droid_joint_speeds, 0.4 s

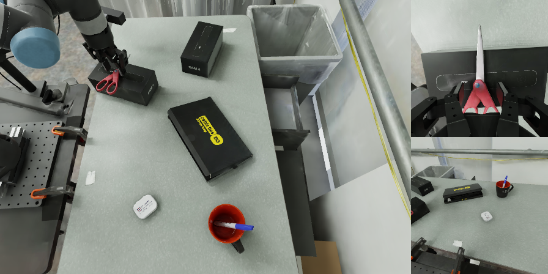R joints -159 -85 131 -136 -90 -44, 337 272 106, -1 0 -100, 90 -43 -1, 48. Camera 597 -280 659, 3 45 -89, 100 -7 -1

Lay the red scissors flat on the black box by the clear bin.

[0.00, 0.02, 0.02, -0.04, 0.00, 0.00, 0.88]
